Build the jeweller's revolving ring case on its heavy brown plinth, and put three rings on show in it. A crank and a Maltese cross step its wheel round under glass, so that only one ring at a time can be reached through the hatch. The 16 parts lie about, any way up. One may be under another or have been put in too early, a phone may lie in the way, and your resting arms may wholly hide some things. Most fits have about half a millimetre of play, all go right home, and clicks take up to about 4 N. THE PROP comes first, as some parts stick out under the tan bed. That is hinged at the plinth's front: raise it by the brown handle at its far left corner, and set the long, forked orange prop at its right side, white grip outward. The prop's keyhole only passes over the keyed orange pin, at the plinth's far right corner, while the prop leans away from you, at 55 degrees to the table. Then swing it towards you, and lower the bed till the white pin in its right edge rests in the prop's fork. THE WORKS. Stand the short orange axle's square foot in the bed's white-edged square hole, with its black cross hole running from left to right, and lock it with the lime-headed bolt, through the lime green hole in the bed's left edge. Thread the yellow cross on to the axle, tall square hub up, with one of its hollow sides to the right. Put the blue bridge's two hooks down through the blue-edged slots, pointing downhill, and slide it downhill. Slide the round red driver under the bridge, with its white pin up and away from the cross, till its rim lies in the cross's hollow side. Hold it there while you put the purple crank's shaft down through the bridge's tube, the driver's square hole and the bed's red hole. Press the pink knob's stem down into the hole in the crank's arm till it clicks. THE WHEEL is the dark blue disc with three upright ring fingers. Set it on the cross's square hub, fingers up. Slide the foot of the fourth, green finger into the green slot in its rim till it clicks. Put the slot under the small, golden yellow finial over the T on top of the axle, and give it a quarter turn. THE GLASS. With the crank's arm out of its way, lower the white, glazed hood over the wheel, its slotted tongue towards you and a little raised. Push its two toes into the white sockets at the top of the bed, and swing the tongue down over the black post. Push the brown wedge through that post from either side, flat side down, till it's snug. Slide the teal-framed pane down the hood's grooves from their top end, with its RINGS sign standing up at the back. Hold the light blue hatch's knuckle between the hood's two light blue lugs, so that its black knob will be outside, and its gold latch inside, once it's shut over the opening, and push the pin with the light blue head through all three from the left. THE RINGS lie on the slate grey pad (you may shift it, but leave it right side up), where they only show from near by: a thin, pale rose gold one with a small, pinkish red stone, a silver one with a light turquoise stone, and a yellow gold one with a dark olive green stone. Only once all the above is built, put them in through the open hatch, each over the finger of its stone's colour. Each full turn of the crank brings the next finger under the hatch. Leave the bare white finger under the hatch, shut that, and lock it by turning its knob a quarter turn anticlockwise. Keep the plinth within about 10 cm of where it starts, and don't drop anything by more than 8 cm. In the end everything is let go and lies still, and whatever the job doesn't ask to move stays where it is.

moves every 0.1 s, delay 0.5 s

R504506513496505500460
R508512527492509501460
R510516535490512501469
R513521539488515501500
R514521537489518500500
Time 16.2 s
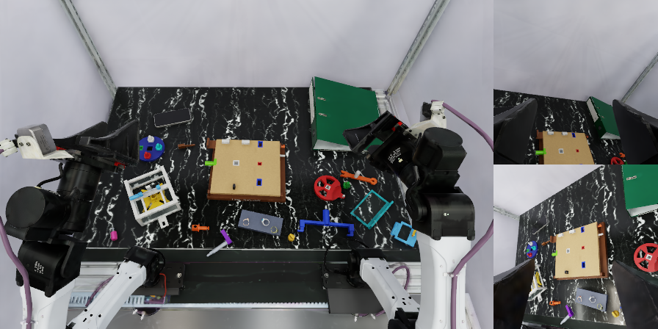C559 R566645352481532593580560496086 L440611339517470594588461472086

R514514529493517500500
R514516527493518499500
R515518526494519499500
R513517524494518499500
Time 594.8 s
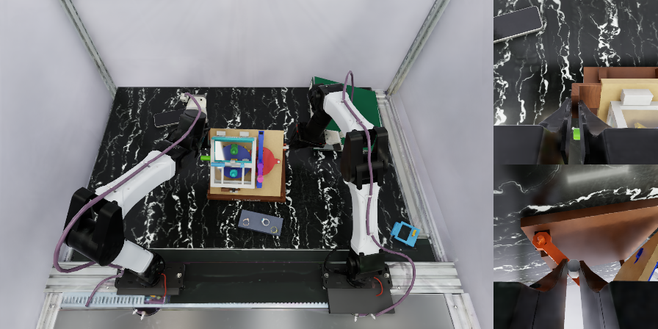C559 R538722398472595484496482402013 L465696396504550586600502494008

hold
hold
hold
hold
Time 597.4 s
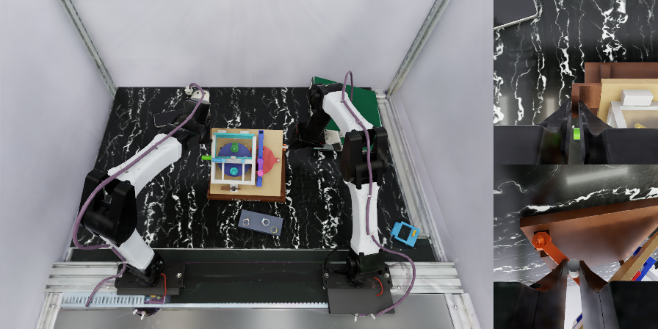C559 R538722398472595483496481402012 L465701401503563578600503494008

L500502501
L500502501
L500502501
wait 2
L500502501500500500516
L500502501500500500516
L500502501500500500515
L495511492495500503500
L494518488493500503500
L494518488493500503500
L494517488493500503500
L494516487493500503500
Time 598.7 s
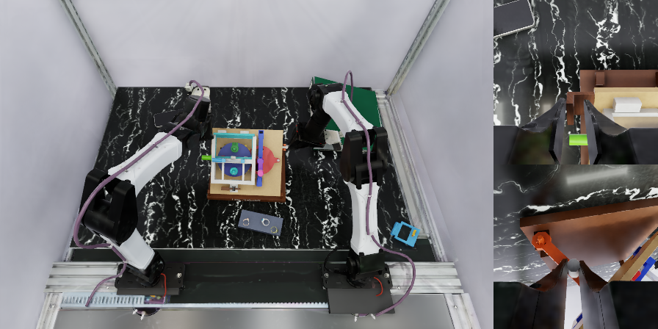C559 R538722398472595483496481402012 L467698404505559581600500493022

L494514487493500503500
L495510489495499503500
L497504493497499502500
L497500493
L498498493
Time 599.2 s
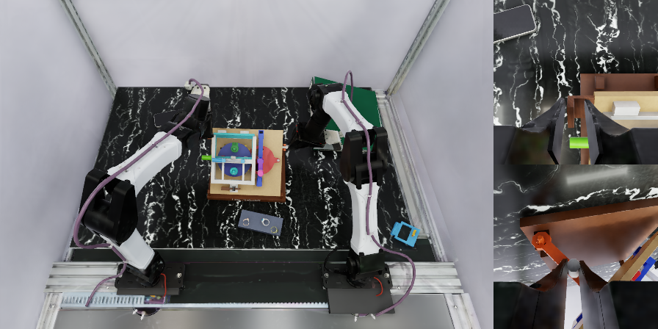C559 R538722398472595483496481402012 L467698404505559581600501493023

L498495492
L498492491
L497486489
L497481487
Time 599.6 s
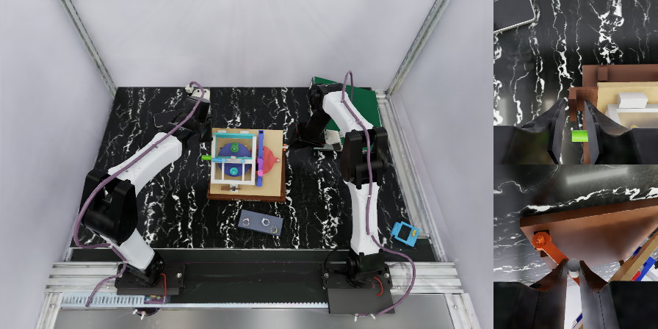C559 R538722398472595483496481402012 L466700402504563578600502493023

L497473484
L496468482503499500500
L495466482503499500500
L494465482503498500500
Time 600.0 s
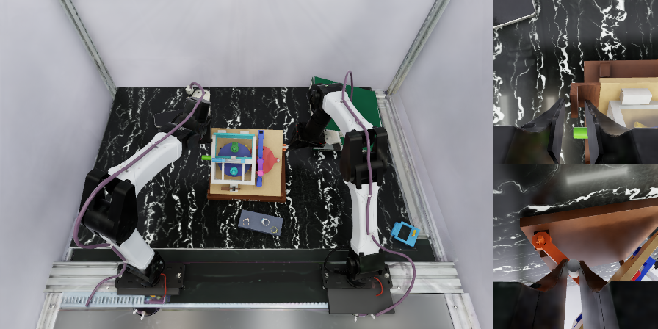C559 R538722398472595483496481402012 L465701401504564576600503493023

L495471487503498500500
L497476492503498500500
L498480497504498500500
L498483499504498500500
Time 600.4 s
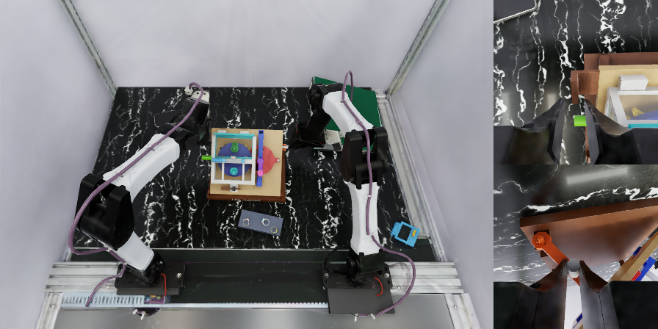C559 R538722398472595483496481402012 L465698397504565575600503492023

L499482500504498499500
L498482500504498499500
L499483500504498499500
L499486500504498499500
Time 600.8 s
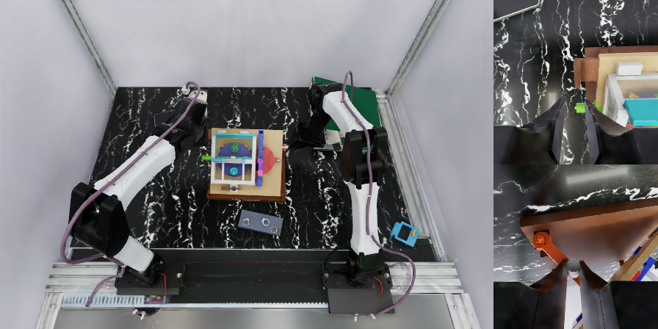C559 R538722398472595483496481402012 L464694393504566575600503491023

L499493500
hold
L500503501
L500503501
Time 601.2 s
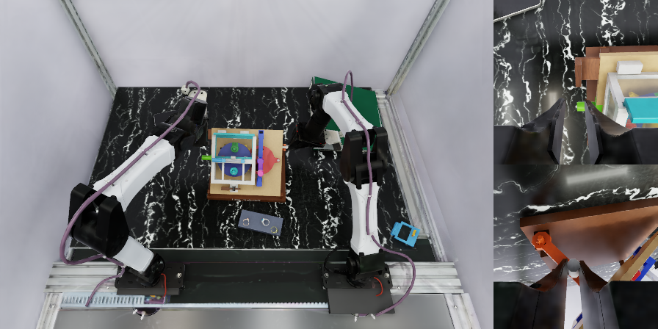C559 R538722398472595483496481402012 L464693393504565576600503492023

L500503501
L500503501
L501503501
L501503500
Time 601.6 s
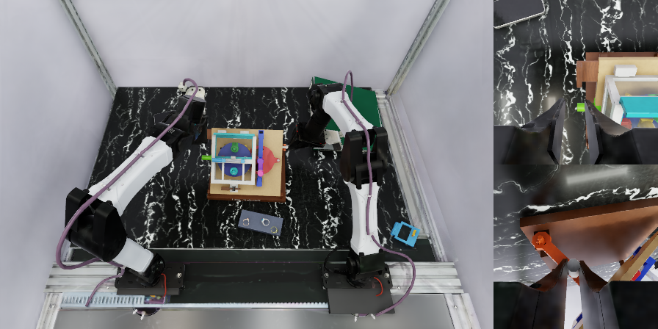C559 R538722398472595483496481402012 L464689393503563578600503494023

L501503500
L501503501
L501503501
R499500500500500500525 L500502494496498493500
R499500500500500500525 L498500487494496487500
R500500500500500500522 L498502482490495481500
R503515499501498494500 L495503480489493477500
R504529498498497491500 L495504479488493475500
R504533498498497491500 L498506477487493474500
R506528500499498491500 L500512476486493475521
R507524501499498492500 L501517475484493475521
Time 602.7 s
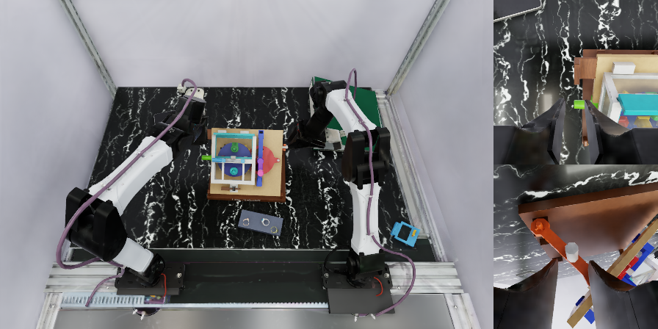C559 R537716398465593485495482402035 L464690392505565576600498496023

R506516503500499494500 L502518475483493475515
R506508505501499496500 L502516476484493475500
R506505505501499497500 L502513477485493474500
R507503505501499497500 L503511477485493474500
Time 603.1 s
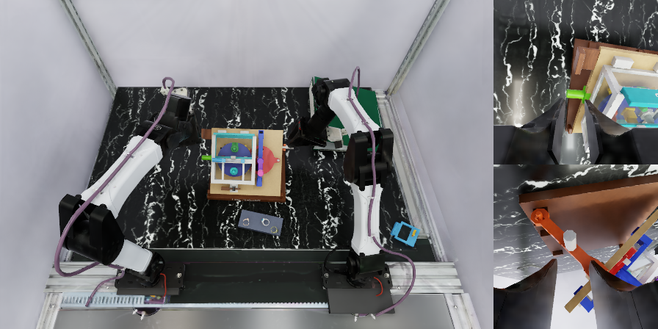C559 R537715398465593486494483402036 L461690390512570571597477506026

R507501504501499497500 L505509478485492474500
R508501503501499497500 L506507479485492474500
R513496502500499497500 L507506479486492474500
R518491502500499497500 L507505480486492474500
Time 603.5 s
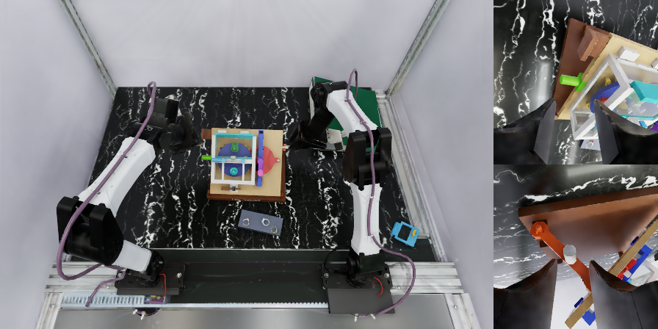C559 R538718397468593484494481402036 L460694386522575562589459519044

R525482503500499496500 L507502481486492474500
R532478503500499496500 L508500483487492474500
R542482498499501493500 L508498486489493475500
R549489491498502490500 L509498487490494477500
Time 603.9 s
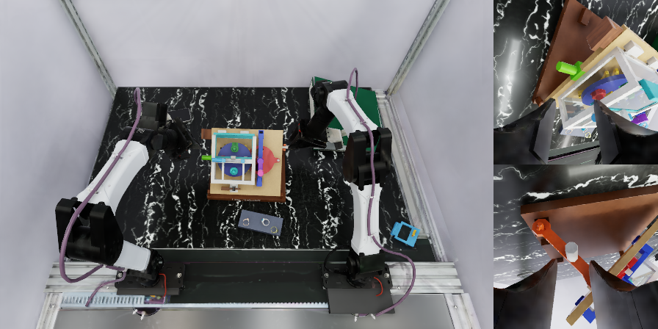C559 R538717398468594485495482402036 L459697383532577555576444533044

R553495487497504487500 L509496489492494479500
R554492483499504486500 L509495490493495480500
R554485481501504485500 L508495490493495480500
R553480479502504485500 L507495490493495480500
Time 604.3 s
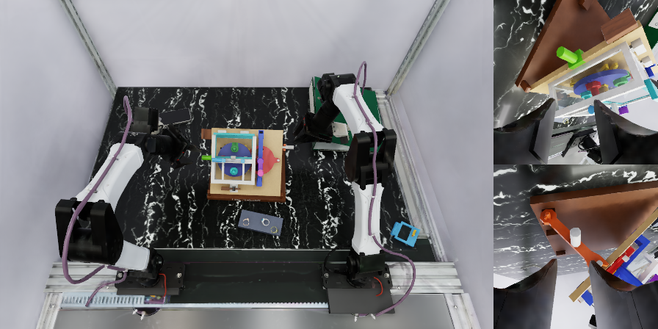C559 R542710400468594488494486401036 L458700380543576549559436549044

R553480479503504484500 L508494491493495480500
R553485476501505483500 L509494491493495480500
R552489474500505483500 L510493491493495480500
R552491472500505483540 L510493491493495481500
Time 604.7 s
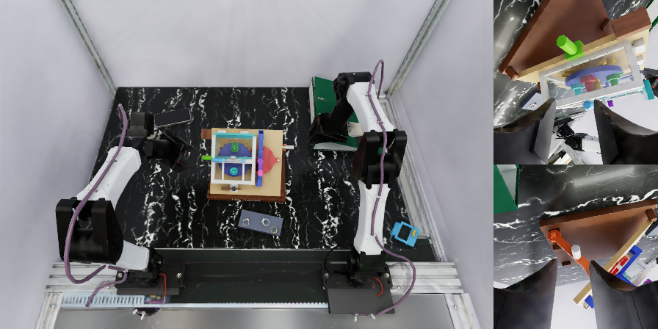C559 R555711398475596486488482402036 L459700378551573546544432559044

R552491471500505483540 L511492491493496481500
R552492471501505483539 L511492491493496482500
R551493472501505482512 L512492491494497483500
R551496472501504482508 L513493491494497484500
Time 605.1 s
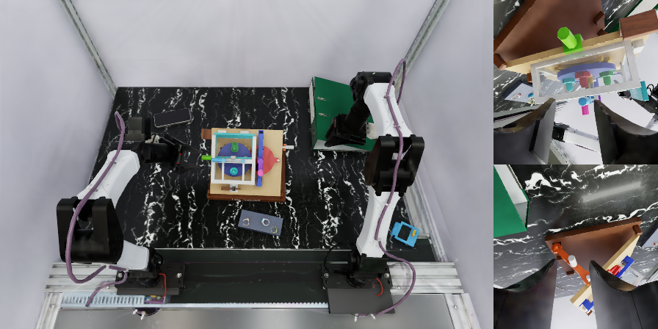C559 R568706392484598488480485403036 L460701378558568544529432567044

R550497472501504482500 L513492491495498485500
R549500471501504481500 L511492491497500488500
R549502470501505481500 L509493491498501491500
R547503470501505481500 L507493491500502493500
